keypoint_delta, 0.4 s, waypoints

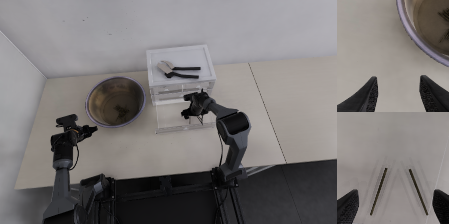R 128 944 465, -3 99 11, 96 0 26, 84. L -414 789 307, -19 86 48, 94 2 35, 46. Camera 988, -2 89 46, 100 2 0

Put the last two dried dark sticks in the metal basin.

R502504501498502493508501493 L500500500504500502496500498
